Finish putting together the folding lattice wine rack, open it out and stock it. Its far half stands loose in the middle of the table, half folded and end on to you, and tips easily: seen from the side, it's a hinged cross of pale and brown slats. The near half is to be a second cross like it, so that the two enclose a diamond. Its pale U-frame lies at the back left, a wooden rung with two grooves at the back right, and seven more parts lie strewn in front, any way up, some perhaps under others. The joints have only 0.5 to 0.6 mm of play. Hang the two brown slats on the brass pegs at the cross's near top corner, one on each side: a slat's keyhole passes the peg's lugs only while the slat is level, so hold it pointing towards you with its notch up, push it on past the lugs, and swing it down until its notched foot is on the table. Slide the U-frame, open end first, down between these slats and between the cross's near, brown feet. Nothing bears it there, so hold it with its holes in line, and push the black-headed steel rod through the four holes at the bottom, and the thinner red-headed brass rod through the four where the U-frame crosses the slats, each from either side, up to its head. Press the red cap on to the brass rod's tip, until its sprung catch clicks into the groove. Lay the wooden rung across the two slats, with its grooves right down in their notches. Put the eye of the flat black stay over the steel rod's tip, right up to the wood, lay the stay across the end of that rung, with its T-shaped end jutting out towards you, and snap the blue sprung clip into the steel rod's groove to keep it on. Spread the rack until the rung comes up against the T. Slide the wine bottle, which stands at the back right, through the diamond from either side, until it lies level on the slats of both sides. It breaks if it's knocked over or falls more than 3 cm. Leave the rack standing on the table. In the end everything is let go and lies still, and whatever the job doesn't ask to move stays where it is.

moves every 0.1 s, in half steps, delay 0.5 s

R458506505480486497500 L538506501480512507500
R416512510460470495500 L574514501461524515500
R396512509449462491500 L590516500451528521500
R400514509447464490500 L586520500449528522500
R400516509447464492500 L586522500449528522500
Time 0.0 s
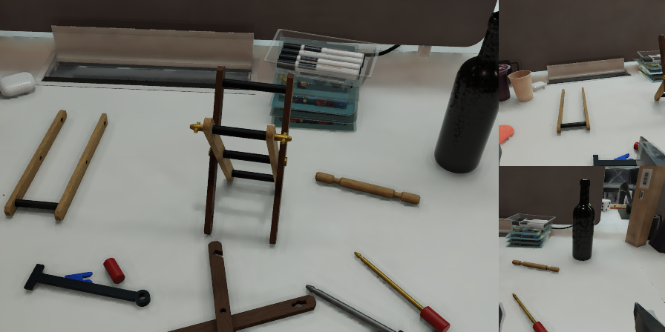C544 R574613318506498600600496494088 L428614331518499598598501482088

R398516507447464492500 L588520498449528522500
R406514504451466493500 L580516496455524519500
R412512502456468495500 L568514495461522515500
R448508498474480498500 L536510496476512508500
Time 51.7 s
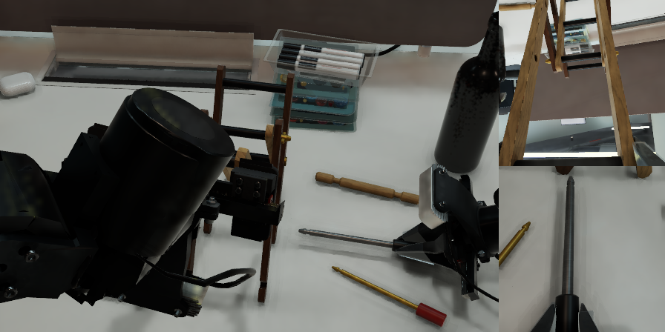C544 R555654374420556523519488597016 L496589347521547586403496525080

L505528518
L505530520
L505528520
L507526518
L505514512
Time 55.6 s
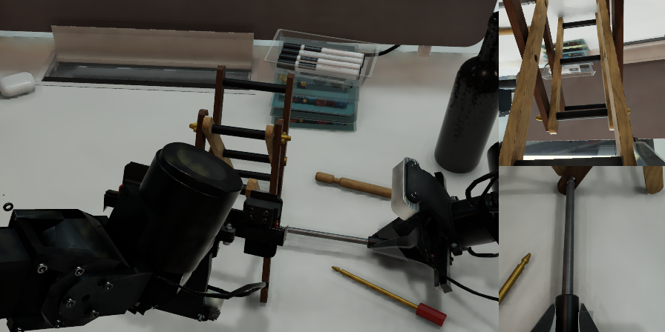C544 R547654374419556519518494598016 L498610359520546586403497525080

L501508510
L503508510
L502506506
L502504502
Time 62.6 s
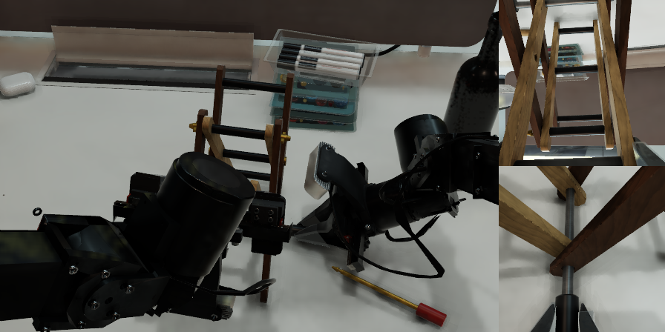C544 R523654379419556514518502598016 L498615362517546587402500519080

R490496501500500502490
R490498501
R490498501
R490498501
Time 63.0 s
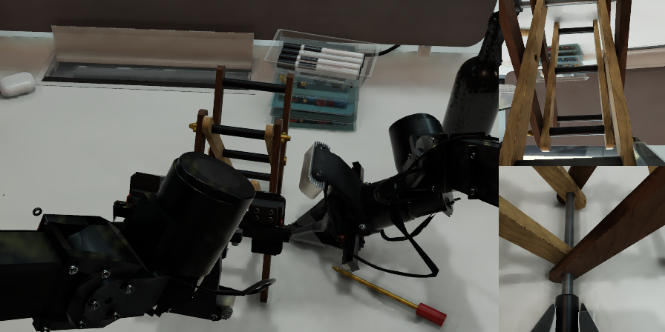C544 R521654380419557514518502598016 L498615362517546587402500519080

R490498501
R488496501
R488496501
R488498503
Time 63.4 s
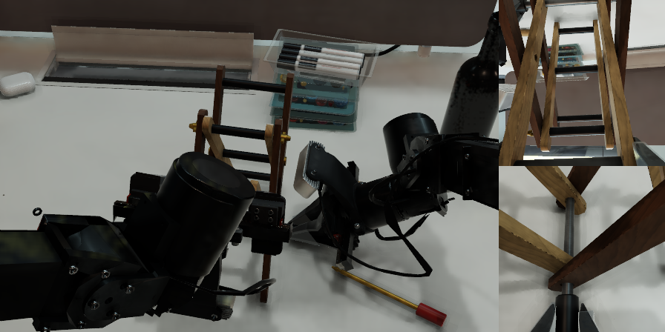C544 R520654380419556514518502598016 L498615362517546587402500519080

R488498503
R488498501
R486496501
R486492501500498498490
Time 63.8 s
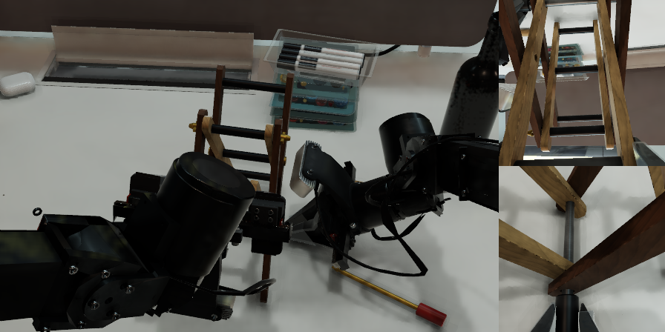C544 R518654380419556514519502598016 L498615362517546587402500519080

R486492499
R486494499502496498490
R486494499502494502490
R486494499502494502490
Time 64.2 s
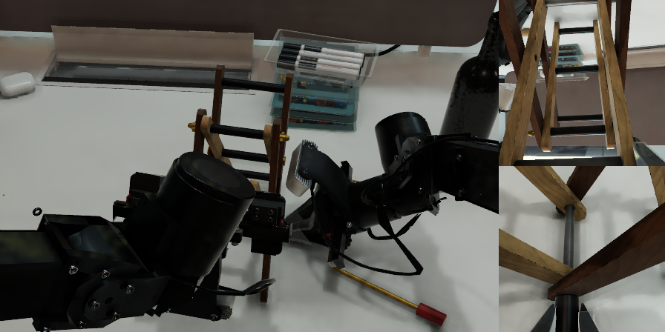C544 R517654380418556514519503598016 L498615362516546587402500519080

R486494497 L504498500
R484494497 L504500500
R482494497 L504500500
R500500500500500500490 L504498500
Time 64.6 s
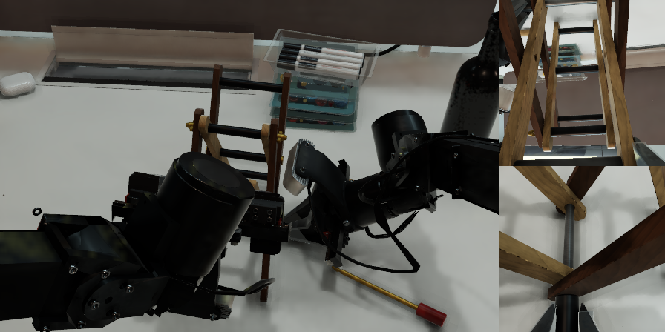C544 R517654381419557514518503598016 L498615362516546587402500518080

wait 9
R498500500500500500517
R498500500500500500517
R498500500500500500513
hold
R504500500 L496500500
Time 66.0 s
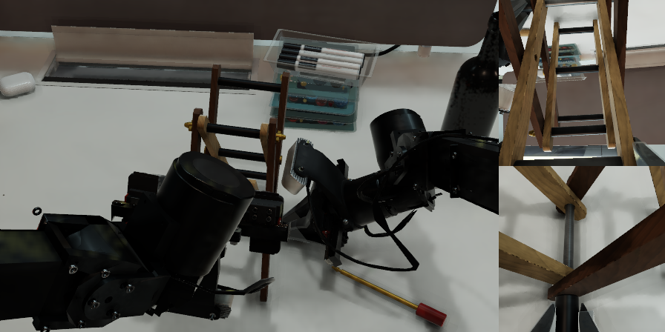C544 R516654381419557513518503598016 L498615362515546588402499518080

R504500500 L496500500
L496500500
R522484494 L494500502
R539466491 L494500502
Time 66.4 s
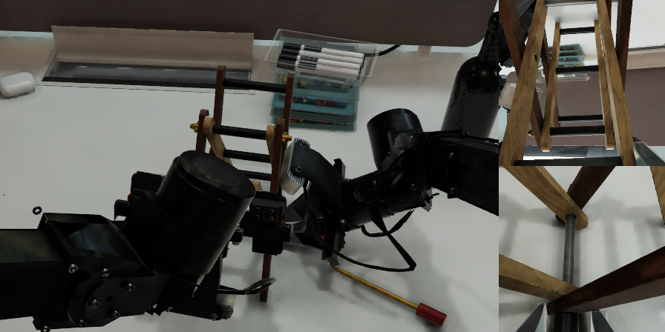C544 R515654381419557513517503598031 L499615362517546587402500519080

R552460476500506500500 L494500502
R560462466502512502500 L496500502
R546472471502510504500 L496500502
R542482471504510504500
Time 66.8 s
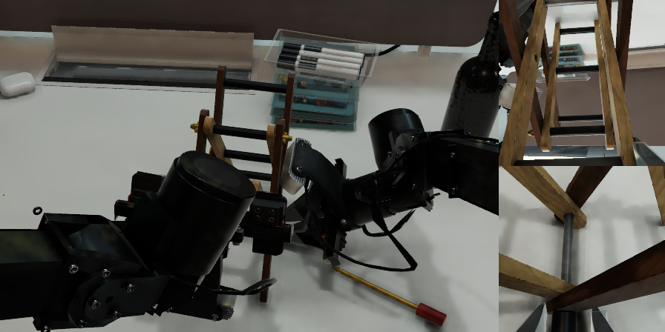C544 R516654381419557513518503598031 L499615362517546587402500519080

R547486461504514504500
R548484463504516502500
R550482466506516502500
R554486462506518502500
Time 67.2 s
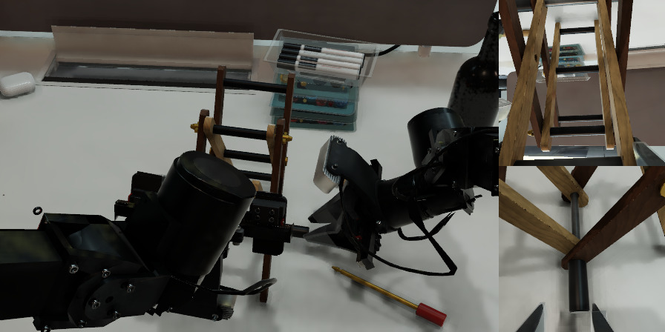C544 R527649376420558517524504597031 L499615362517546587402500519080

R552490464504516502500
R552488464504516502500
R550488463504516502500
R548488465504516502500
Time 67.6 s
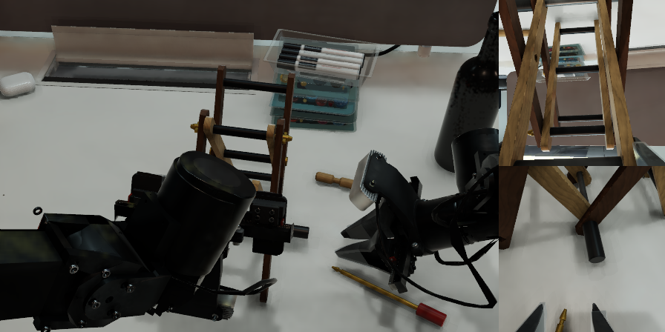C544 R536648368422557525532503595031 L499615362517546587402500519080

R529490480504510502500
R521490483502506502500
R521492481502506502500
R523492480502506502500
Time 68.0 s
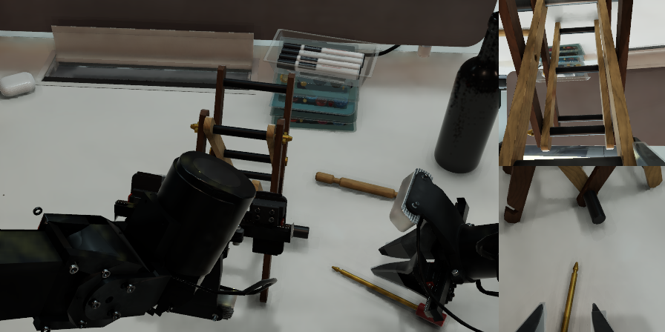C544 R545647361425557533541502591031 L499615362517546587402500519080

R517492483502506502500
R511492487
R509492489502504502500
R509494489
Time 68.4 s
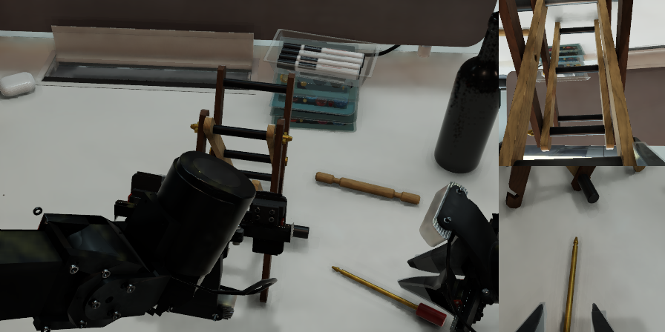C544 R552646356428557540549501587031 L499615362517546587402501519080

R509494489502502502500
R511494489502502502500
R505494490
R500494494
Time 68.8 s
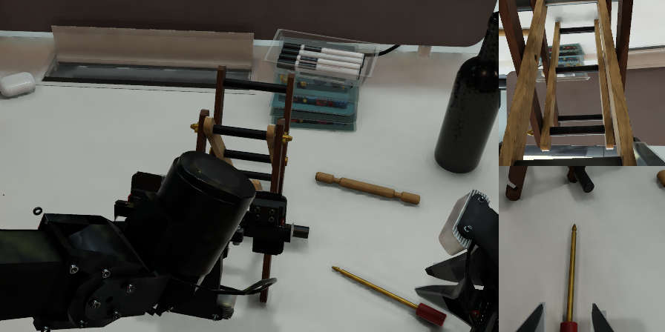C544 R557645353430557544553501585031 L499615362517546587402501519080

R496496496
R498496496
R496496496
R496496496
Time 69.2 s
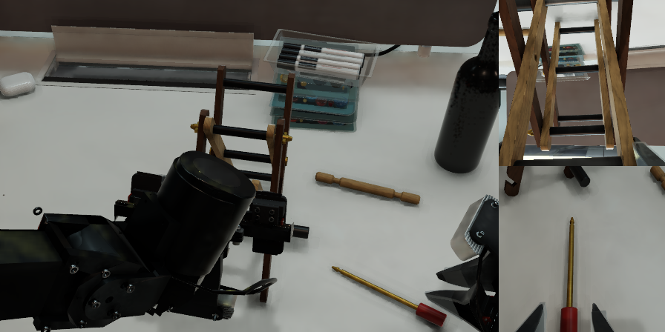C544 R560645351431557546555500583031 L499615362517546587402501519080

R498498498
hold
hold
hold
R500528500
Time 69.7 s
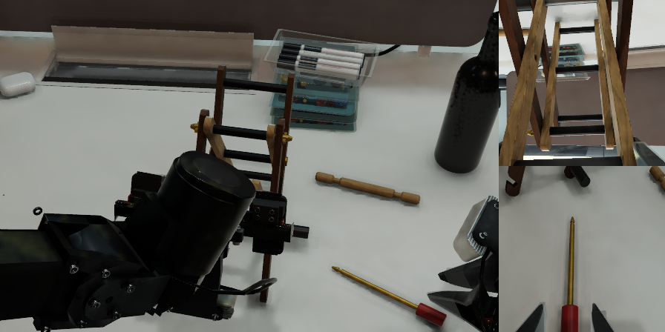C544 R560644351431556546555500583031 L499615362517546587402501519080

R500556500502502500500
R502562502
R502550506
R503534508
R502532506
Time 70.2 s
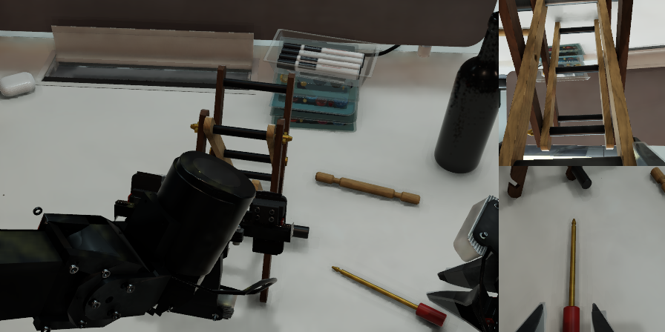C544 R560644350430556546555500584031 L499615362517546587402501519080

R502520506
R502510504
R502504502
R502504502
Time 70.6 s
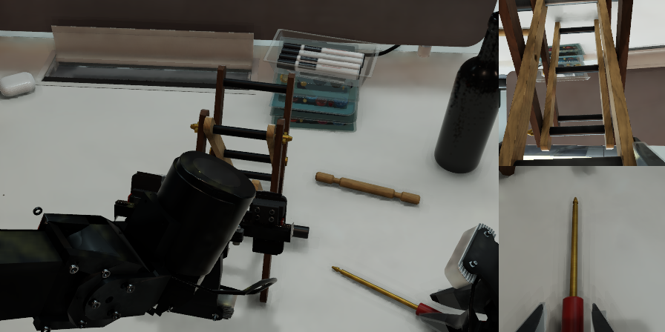C544 R559654350430555546555500584031 L499615362517546587402501519080

R502504502498500500469
R502504502498500500469
R502502502500500500483
R500502500500500500485
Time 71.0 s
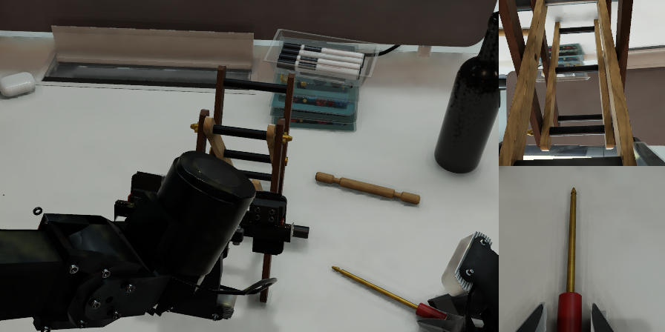C544 R559657350430555546555499584031 L499615362517546587402501519080

R500502500500500500485
R502502500500500500485
R502484500
R500468500
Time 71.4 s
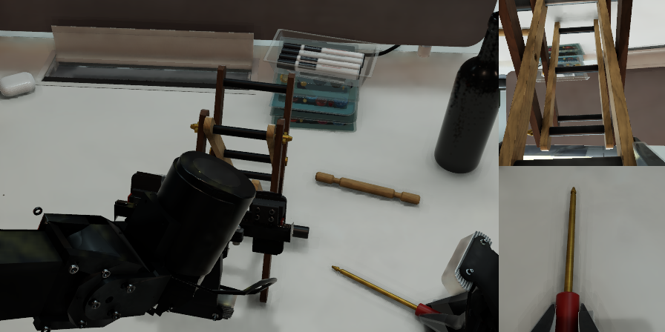C544 R559657350430555546555499584016 L499615362517546587402501519080

R500444500
R500428502
R500452500
R498482498
R498498496
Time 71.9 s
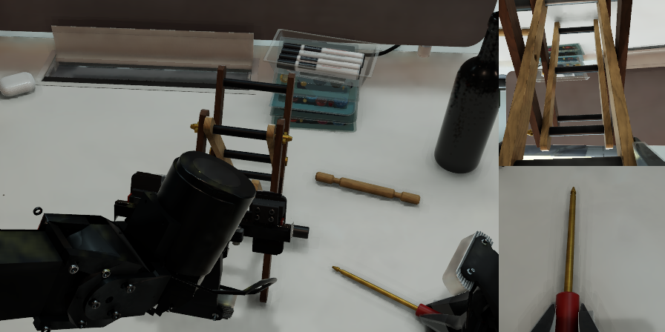C544 R559656350430555546555501583016 L499615362517546587402500519080

hold
hold
hold
R486470523510476497490
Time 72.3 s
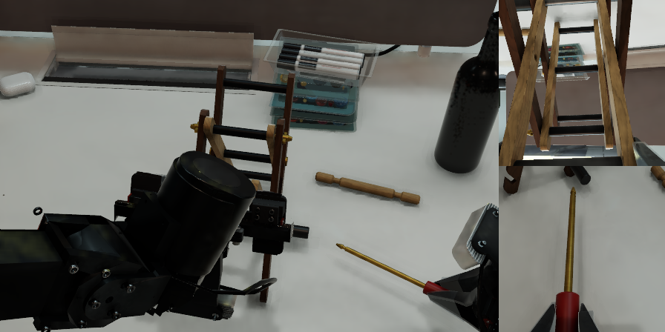C544 R560647351430555547555499583016 L499615362517546587402500519080

R473444548522450496490
R464434553526438500490
R459442539522438500490
R453466517512460503490
R448482504504480504490
R466494500500494504490
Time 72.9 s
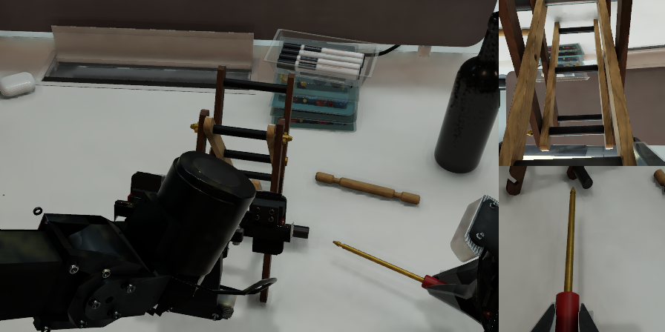C544 R559643354428555542548496588016 L499615362517546587402500519080

R486494503
R498496502
R500496500
R500494500
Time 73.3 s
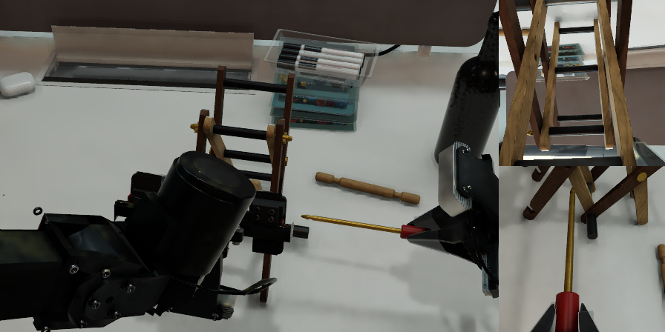C544 R551635363418552524518483597016 L499615362517546587402500519080

R498494500
R498494500
R498494500
R498496500
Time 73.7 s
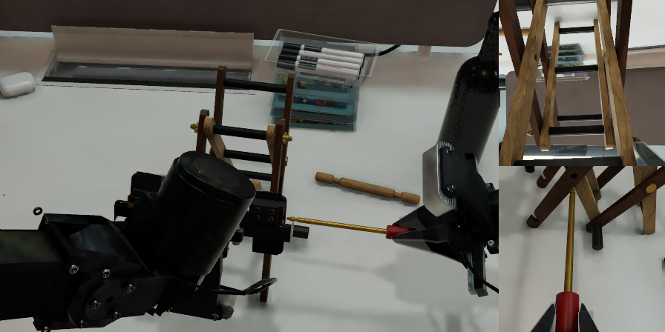C544 R548635363417552523516483597016 L499615362517546587402500519080

hold
hold
hold
hold
hold
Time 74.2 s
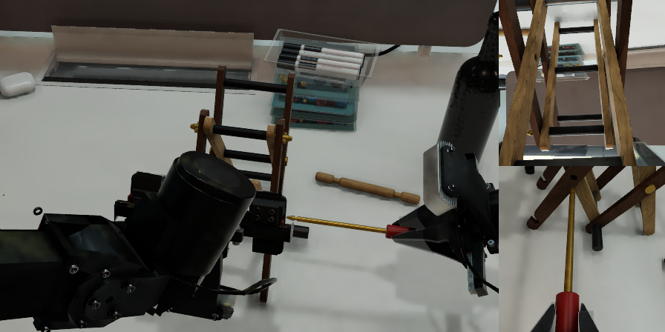C544 R548635363417551523517484597015 L499615362517546587402500519080

R494498502
R490498503
R486498503498498502490
R488500501
R490500501
R490504503496500500490
R490504503
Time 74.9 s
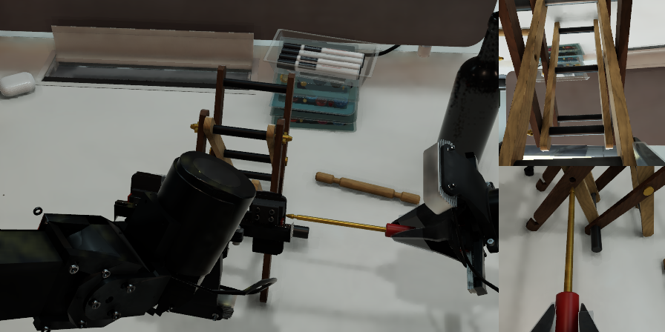C544 R548634363417551523517484597015 L499615362517546587402500519080

R490504503
R496504502
R498504502
R500504502
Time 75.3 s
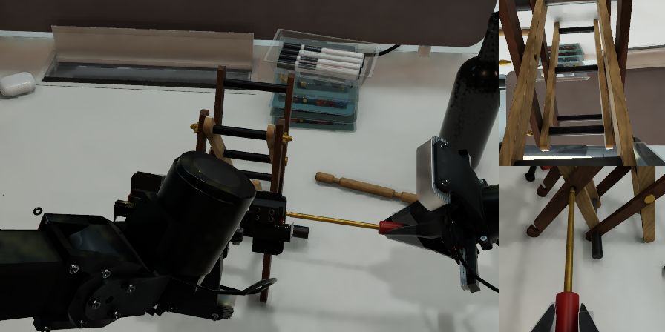C544 R546633363416550522517484597015 L499615362517546587402500519080

R500506500
R500506500
R500504502
R500504500
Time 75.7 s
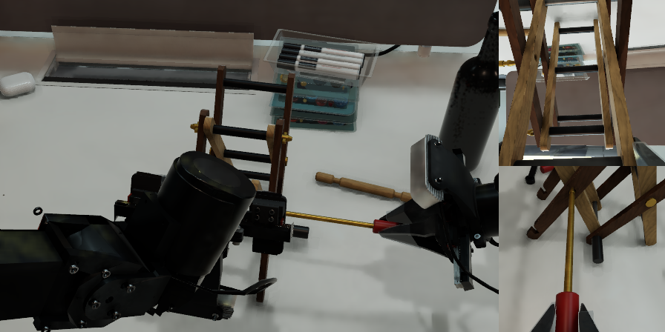C544 R545633363416550522517485597015 L499615362517546587402500519080

R500504500
R500504500
R500504500
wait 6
R506500500
R510500499
R512500497
R512500497
R506502498502502500490
hold
R496498500
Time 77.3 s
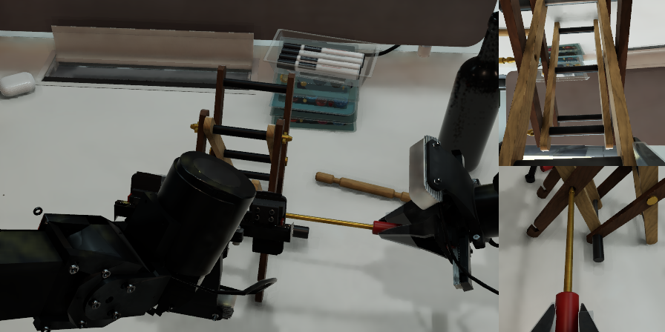C544 R545634363416550522517486598015 L499615362517546587402500519080

R492492503
R490492503500500500490
R492494501
R492494501
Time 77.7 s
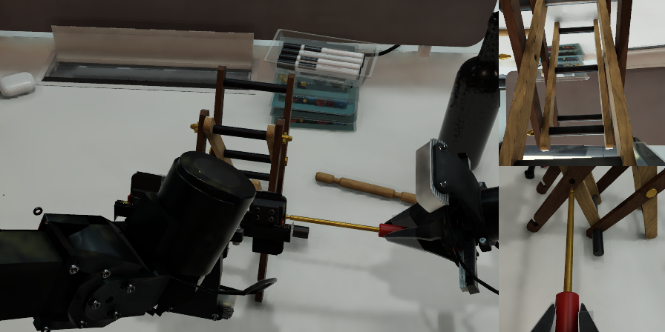C544 R546635363417551522517486597015 L499615362517546587402500519080

R492494503500500500490
R494494500
R496492500
R496492500
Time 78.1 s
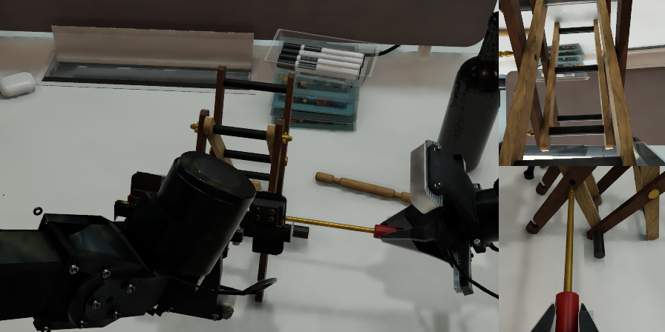C544 R545635363417550522517486597015 L499615362517546587402500519080

R496492500
R496492500
R496492500
R498494500
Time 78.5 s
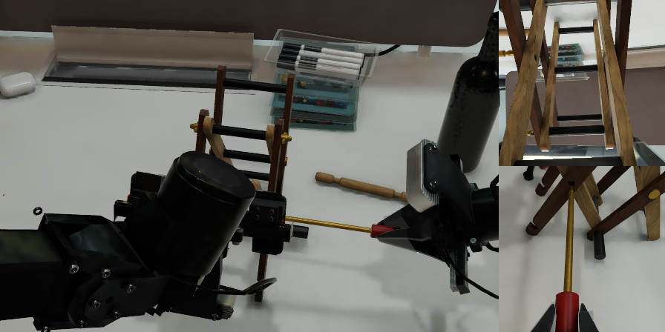C544 R544635364417551522518487598015 L498615362517546587402500519080

R498494500
R498494500
R498496500
R498496500
R498496500
R498496500
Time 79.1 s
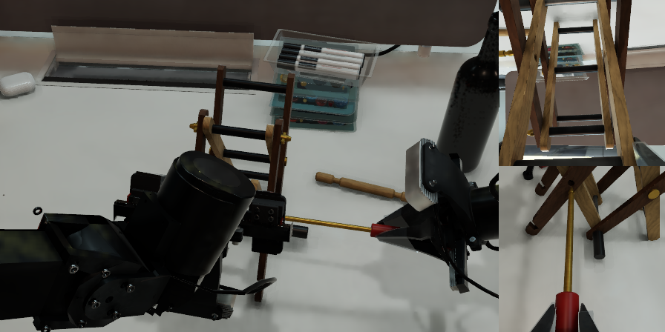C544 R544635364417551522518487598015 L498615362517546587402500519080

R498496500
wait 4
R502498498
R506498498
R510498497
R514502497
R518506497
R516502495500504498490
R508504497
R504504500
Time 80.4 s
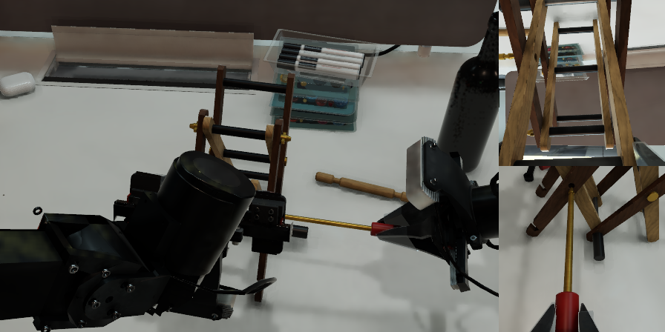C544 R544634364416550522517487598016 L498615362517546587402500519080

R502510502496502496490
R500512500494502496490
R500512502494504496490
R500514502494504496490
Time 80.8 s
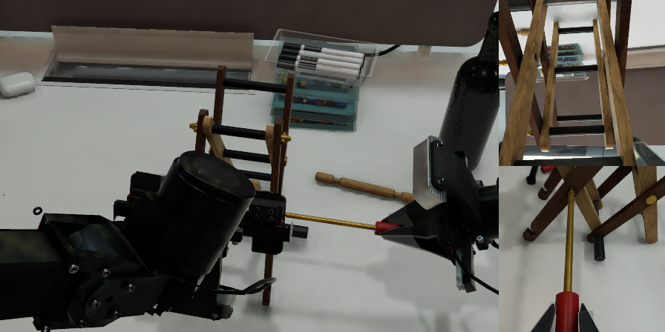C544 R545633363416549522517486598016 L498615362517546587402500519080

R498514502496502496490
R496514502496502494490
R498514502496502494490
R500514502496500494490
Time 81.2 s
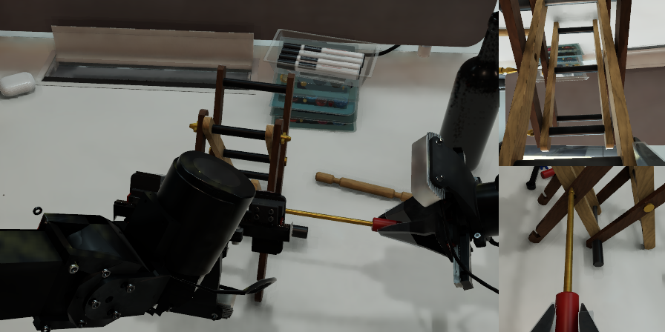C544 R544632363415548522517486597016 L498615362517546587402500519080

R502514500 L504500498
R502514500
R502516500
R502516500
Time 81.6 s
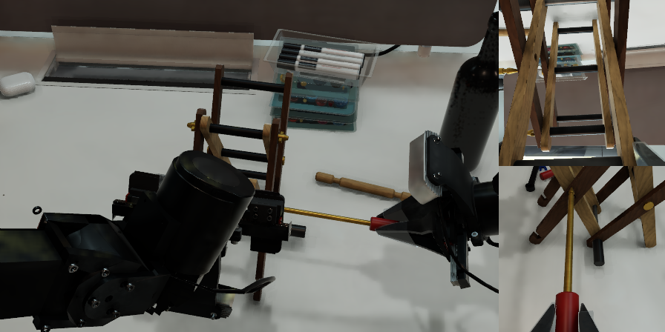C544 R543632363415548522518487597016 L498615362516546587402500518080

R502514500
R502512500
R502510500
R502508500
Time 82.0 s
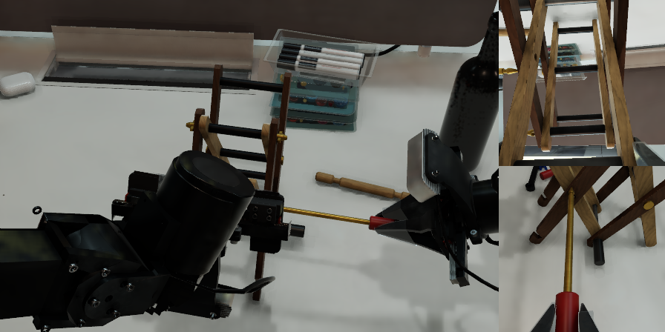C544 R543632363416549522518488598016 L498615362516546587402500518080

R500504500
hold
hold
hold
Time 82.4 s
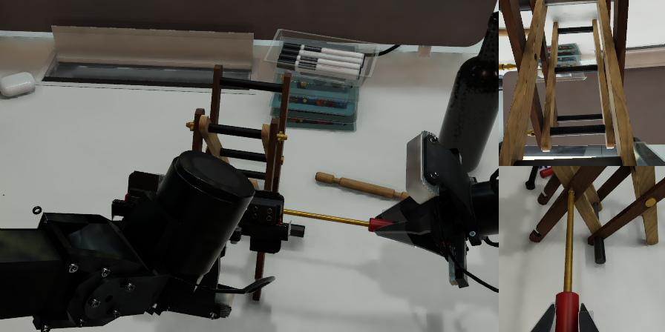C544 R543633363416549521518488598016 L498615362516546587402500518080

hold
R506500500
R510500497
R514502497
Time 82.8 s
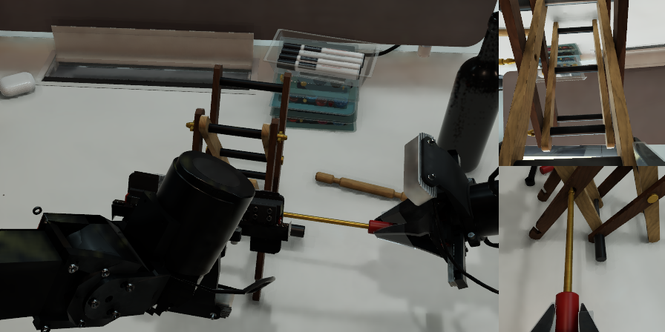C544 R543633363416551521518489598016 L498615362516546587402500518080

R516500499
R514500501502502502490 L496500504
R508500501 L496500504
R502498502500502502490 L496500504
R498494502 L496500502
R496494502 L496500502
R492494503498502502490
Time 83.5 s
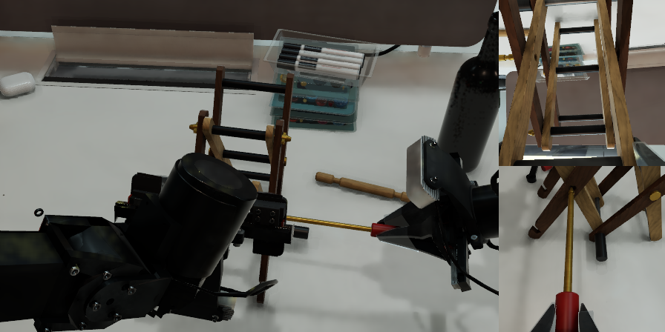C544 R544634363417551521517489598016 L499615362517546587402500519080

R490494503
R490494503
R492494503
R496494500
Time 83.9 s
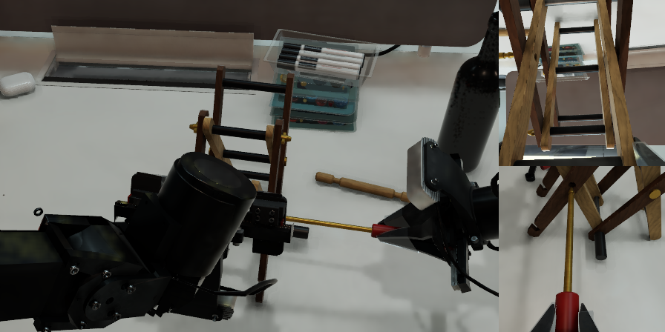C544 R544635363417551521518489598016 L499615362517546587402500519080

R496494500 L504500498
R496494500 L504500498
R496494500 L504500498
R496494500
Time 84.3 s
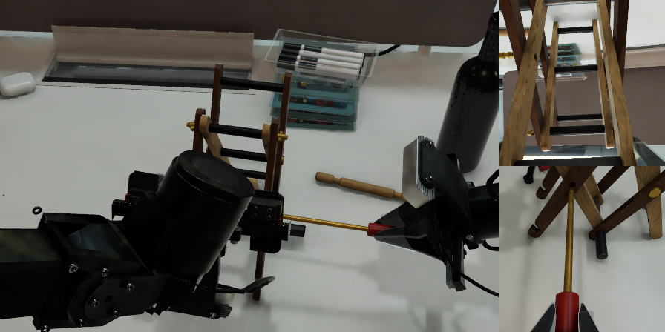C544 R543635364417551521519490598016 L498615362516546587402500518080

R498496500 L504500498
R498496500 L504500498
R498496500
R498496500
R498496500
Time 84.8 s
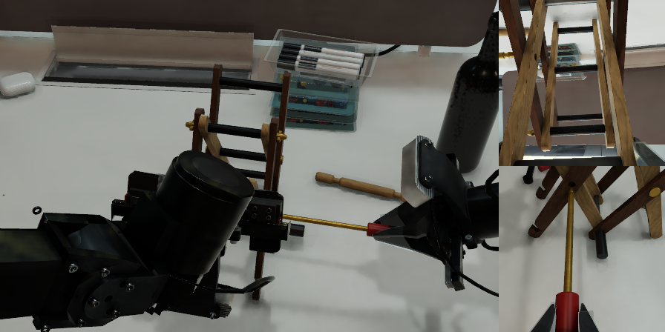C544 R543635364417551521519490598016 L498615362515546588402500518080

R498496500
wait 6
R502496500
R504496498
R504494498
R504492498
R504492500
R504494500
R508500499
R512500501 L488500507
R512500501 L488500507
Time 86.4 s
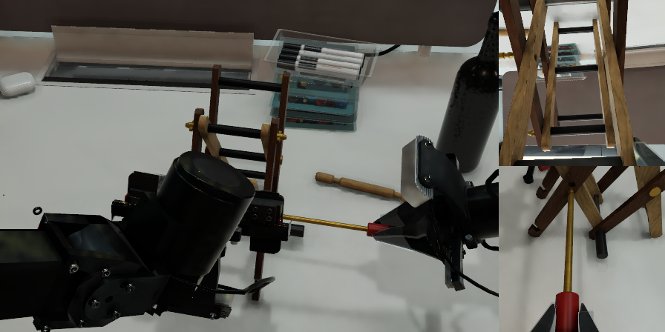C544 R543635364417551521519490598016 L498615362515546588402499517080

R512500501 L488500507
R508502501 L490500505
R504500502 L490500505
L490500505
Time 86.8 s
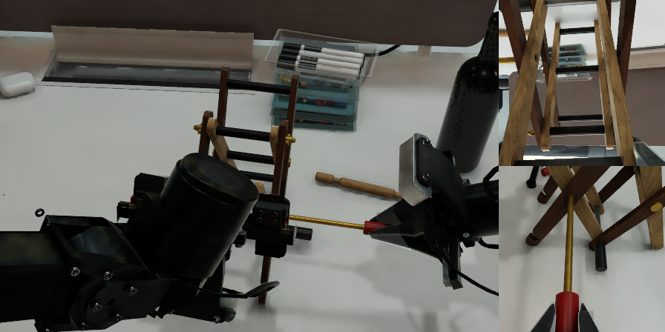C544 R542634363416550520518490598016 L499615361518546587402500520080

L490500503
L492500503
L494500500
L496500500
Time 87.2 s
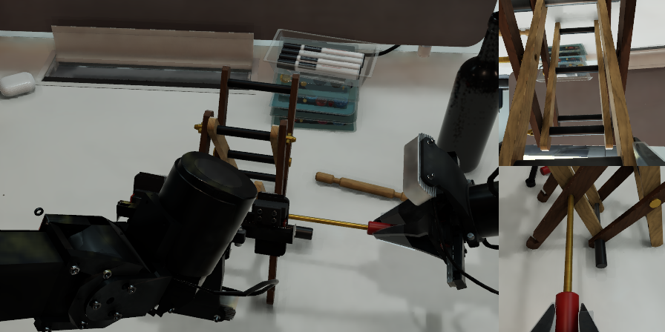C544 R543634363416550521518490598016 L499615361518546587402501520080

L494500500
L494500500
L496500500
hold
L496500500
L496500500
L496500500
L496500502
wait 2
R496500498496500500490
R490500499494502500490
R486500497494502500490
R484500499494502500490
R484502501
R482502501
R486502501
R486502501498500502490
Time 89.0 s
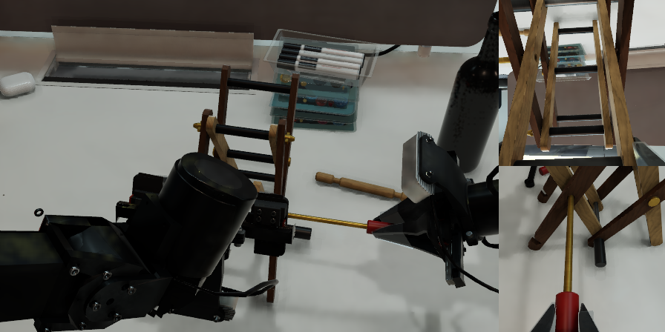C544 R542634364417551521519492598016 L499615361518546587402501519080

R484502501
R484502501
R484500503498498502490
R484502501
